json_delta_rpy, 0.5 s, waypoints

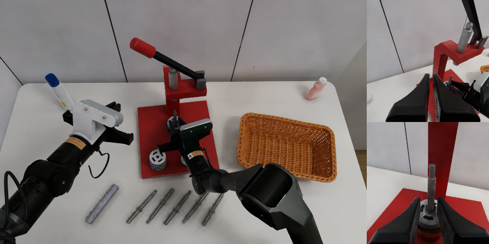R 437 18 109, 91 37 -20, 37 -93 -2, 24. L 361 157 333, 86 -37 -34, -39 -92 2, 4. Camera 6 5 927, 47 -1 -88, -2 -100 0

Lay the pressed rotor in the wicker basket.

{"right": {"position": {"x": 17.1, "y": 2.9, "z": 3.2}, "rotation": {"roll": -0.4, "pitch": -0.4, "yaw": -0.9}, "grip": 0.00}, "left": {"position": {"x": -28.3, "y": -8.7, "z": -47.3}, "rotation": {"roll": 4.2, "pitch": 14.4, "yaw": -3.4}, "grip": 0.10}}
